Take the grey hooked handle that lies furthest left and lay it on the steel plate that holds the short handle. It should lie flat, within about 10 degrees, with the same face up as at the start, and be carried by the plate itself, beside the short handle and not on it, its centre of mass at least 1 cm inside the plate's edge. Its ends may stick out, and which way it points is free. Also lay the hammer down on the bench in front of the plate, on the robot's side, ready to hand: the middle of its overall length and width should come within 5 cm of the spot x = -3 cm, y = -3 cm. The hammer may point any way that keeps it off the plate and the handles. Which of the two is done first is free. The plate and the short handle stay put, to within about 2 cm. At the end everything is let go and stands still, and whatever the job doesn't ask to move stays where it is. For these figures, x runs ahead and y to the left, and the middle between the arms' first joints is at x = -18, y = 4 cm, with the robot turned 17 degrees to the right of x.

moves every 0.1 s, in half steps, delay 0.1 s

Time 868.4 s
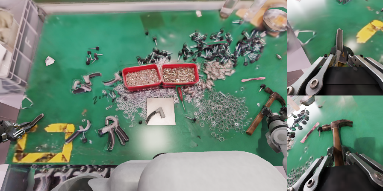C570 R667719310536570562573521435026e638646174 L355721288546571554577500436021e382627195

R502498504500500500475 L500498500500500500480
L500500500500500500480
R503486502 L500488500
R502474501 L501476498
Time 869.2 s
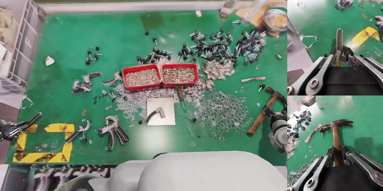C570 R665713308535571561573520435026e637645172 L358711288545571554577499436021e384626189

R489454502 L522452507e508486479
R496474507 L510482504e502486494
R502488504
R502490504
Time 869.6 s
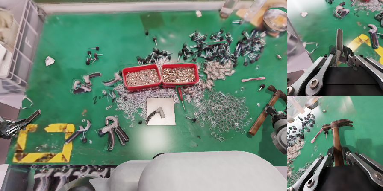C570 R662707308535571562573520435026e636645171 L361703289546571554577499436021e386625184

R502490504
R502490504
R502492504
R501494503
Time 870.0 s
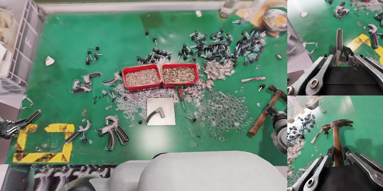C570 R663706308535570562573520435026e636645171 L362703289546571554577499436021e386625184

R501496503
hold
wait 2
R473498497500484500490 L529492507500504500490
R447498495500468500490 L557486510500508500490
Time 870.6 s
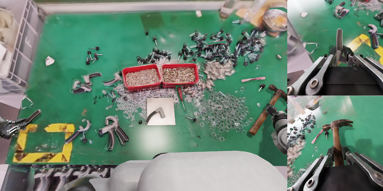C570 R661705309533569564576521439026e636643169 L363702290546571553576500435021e386625184

R435500487500462500490 L572484510500512500490
R439502485500462500490e502432475 L572484510500512500490
R439502485497464501490e510422485 L572482510500510500490
R441504484497462498490 L573482508500510500490
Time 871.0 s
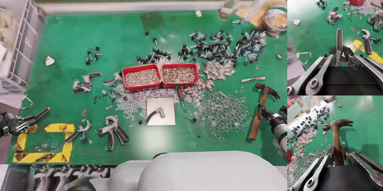C570 R649704308516568571589522460026e634636165 L376699292549571550571500430021e387624182

R439502488498462499490 L573484508500512500490e503488492
R441504484497464501490e514440504 L572484510500512500490e500486496
R444504484497464501490e519434512 L572486510498510499490
R441504484497462498490 L573486511500510500490
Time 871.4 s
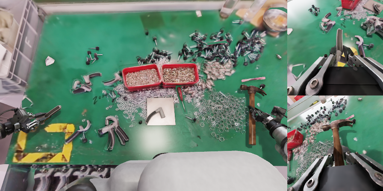C570 R635704306495568573597521486026e636625164 L390696294553571547566500425021e388623180

R441506481497462498490 L575488509500512500490
R437502484497464501490 L573490508500512500490
R438502482499466502490 L572492510500510500490
R437502484500466500490e516472520 L573494511500510500490
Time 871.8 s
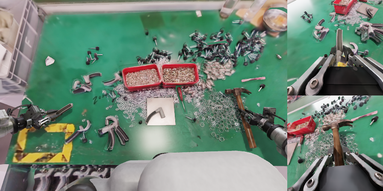C570 R621704303476569568597520514026e639618167 L404693297556571543560500420021e388623180

R436502481498466499490e515478521 L575494509500510500490
R435502480497466501490 L575494509498510499490
R432500480499468502490 L575496509498510499490
R432500480499470502490 L575496509500510500490
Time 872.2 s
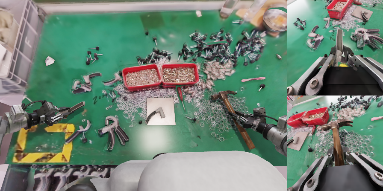C570 R608704300460570560591519538026e642614171 L419692299559571539555500417021e387622182

R431500478499470502490 L575498509500510500490
R430500477499470502490e511510516 L575496509500510500490
R431500475499470502490e511516516 L575496509500510500490
R428498478501470503490 L573498511500508500490
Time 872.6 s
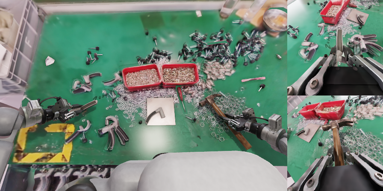C570 R593704294447570548579519559026e645614176 L435691302562571535549500413021e384622187

R427498477501472503490 L575498509500508500490
R429500474499472502490 L575498509500510500490
R427502470497472501490 L575500509498510499490e485506543
R427504470499472502490e518512535 L575500509498510499490e486506548
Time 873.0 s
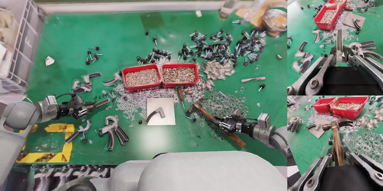C570 R581704291440570538567519572026e648615181 L448691304563571532545500410021e382621194

R428502468498472503490e517514537 L572500510500508500490
R428500471498474503490 L572502510500508500490
R428502471499474502490 L573504508500510500490
R428502468499474502490 L570504509500510500490
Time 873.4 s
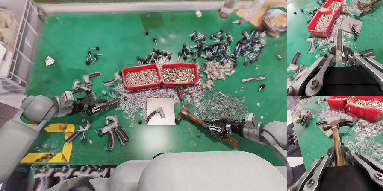C570 R566704284433570524549519585026e652616190 L464692307566570527539500408021e379620206

R429504467499476502490 L570506509499510502490
R429504467497478501490 L570508509499510502490
R430504465497478501490 L571508507500510500490
R431506463499478502490 L569512506500510500490
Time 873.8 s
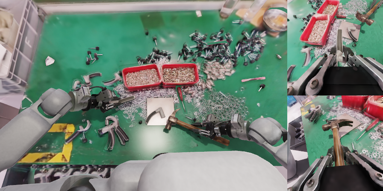C570 R555705279430570514537519591026e656616200 L477692310567570524533500406021e377617220

R432508462499478502490 L569516506497510501490
R433508460496480502490 L568516508497510501490
R432508457496482502490 L565522510499510502490
R432510457497482501490 L563526509500512500490
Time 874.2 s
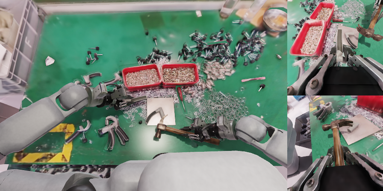C570 R542706274429570504523518596026e658616216 L492695311568570519526500404021e379614237

R435512454496482500490 L563528509500512500490
R436512452496484500490 L559534511499510502490e530488590
R442512456496486500490 L553534510499510502490e533492582
R460508465494490501490 L528524508499506502490
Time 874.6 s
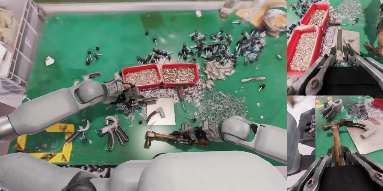C570 R529708267429570496512518598026e658616233 L505700313570570513518500402021e384613254

R470506472497492501490 L522520509500504500490
R470506476497492501490 L525520509500506500490
R469506474497492501490e483494560 L525520506
R476506478497494501490e485492554 L519516507500504500490
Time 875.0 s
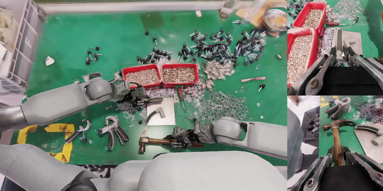C570 R523709263429570491506519598026e655617245 L511704314570570509514500401021e388613264

R485504483 L516512505
R487504487498496499490 L511510505
R487504487 L511508505502502501490
R487504487497496501490 L511508505
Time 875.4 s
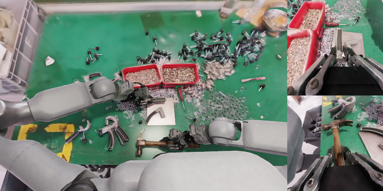C570 R519710261430570489503519598026e653616252 L515706315571570508512500401021e391614268

R487502487 L510508506500502500490
R488502490 L508508505
R494504494 L505506503
R497502493e494494513
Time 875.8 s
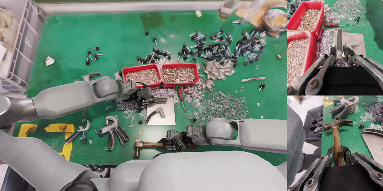C570 R517710259430570487501519598026e651617256 L517708315571570507511500401021e392615271

R499502494e495492511
R500502496
R502500497
hold
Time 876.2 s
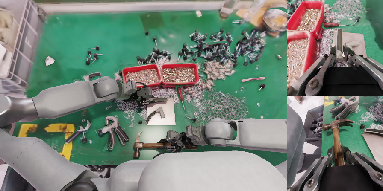C570 R517711259430570487501519598026e651616258 L517708315571570507511500401021e393615271

hold
hold
hold
hold
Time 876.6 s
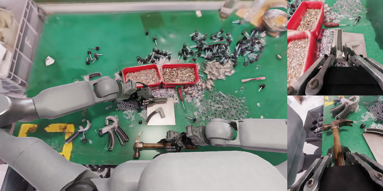C570 R517711258430570487501520598026e651616258 L517708315571570507511500401021e393615272

hold
R500510500500498500490 L523506505500502500490
R498520499 L548512509502504501490
R501528498 L551528509
R503530499497500498490 L539544506
R502530501 L522544502
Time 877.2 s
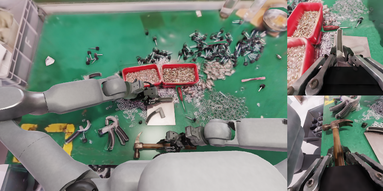C570 R517713258430570486500520598026e649617260 L525712317571571507509501400021e398617278

R502532501 L513534499
R502526501e487498525 L504522500
R503518499e488492523 L503514499e511494512
R503510502501500498521 L500506500499500502514e508490510
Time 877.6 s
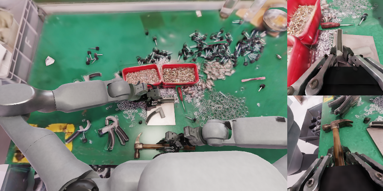C570 R516718258430570485500521598026e647618264 L528718317571570507509500400021e402620282

R502506504501500498521 L499502502499500502514
R501504503501500498518 L499500502500500500512
R502506504501500498507
R505506503
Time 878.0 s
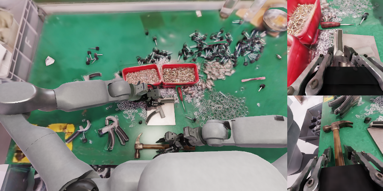C570 R516718258430570485500521598045e647617265 L528718317570571507509500400034e403619283

R505506503
R505506503
R505506503
R510486504 L491482499
R517466503 L482464498
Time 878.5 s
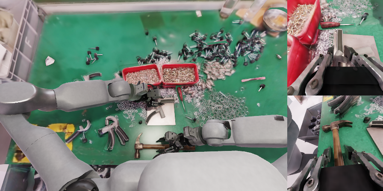C570 R517718258430570485500521598045e648616262 L528717317570571506509500400034e401617282

R525432506 L474430500500500500505
R532410509 L468410499500500500505
R529406514503502502524 L468406501503500499535
R527412517503502502524 L471416498503500499533
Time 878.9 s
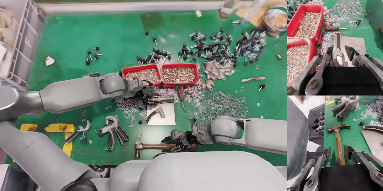C570 R523706258431570484500522597048e654612250 L522705317570571506509499400041e396612276

R513446513503502502518 L485450498501500498524
R500478512505502503506 L497482501501500498508
R497496501
hold
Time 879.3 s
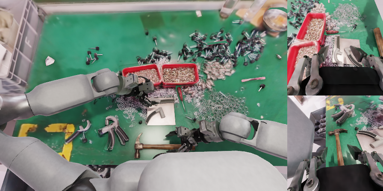C570 R526697260430570486501521598069e657612237 L519696317570571506509500400070e393609271

hold
hold
hold
hold
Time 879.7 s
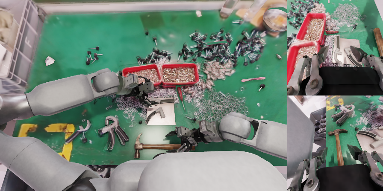C570 R526697260430570486501521598069e657612237 L519696316571571506509500400070e393609271

hold
hold
hold
hold
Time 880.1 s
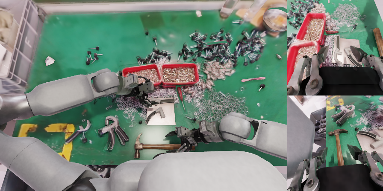C570 R526697260430570486501521598069e657612237 L519696316571571506509500400070e393609271

hold
hold
hold
hold
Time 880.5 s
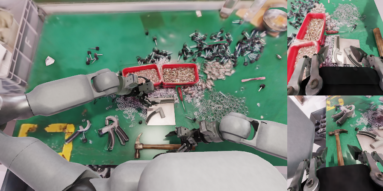C570 R526697260430570486500521598069e657612237 L519696316571571506509500400070e393609271

done
